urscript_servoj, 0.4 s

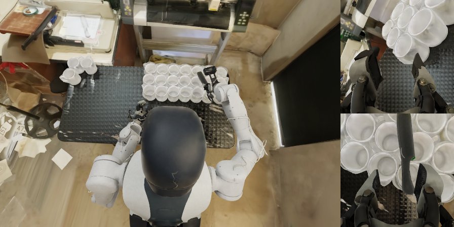R joints -44 -49 60 -98 -42 11 72, 556 -230 212, 59 21 -78, 34 -94 0, 56. L joints 107 -77 -78 -126 131 -17 -15, 416 149 190, 92 -29 -26, -38 -55 -74, 46. Camera 30 0 1220, 30 0 -95, 4 -100 1
servoj([-0.7635, -0.8599, 1.0403, -1.7190, -0.7258, 0.1886, 1.2627]) # right
rq_move(137) # right
servoj([1.8658, -1.3441, -1.3601, -2.1982, 2.2904, -0.2918, -0.2535]) # left
rq_move(157) # left

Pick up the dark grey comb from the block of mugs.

servoj([-0.6154, -0.9390, 0.9223, -1.4599, -0.6980, 0.0678, 1.2386]) # right
rq_move(138) # right
servoj([1.7253, -1.3401, -1.1351, -2.0333, 2.6111, -0.1316, -0.2418]) # left
rq_move(159) # left
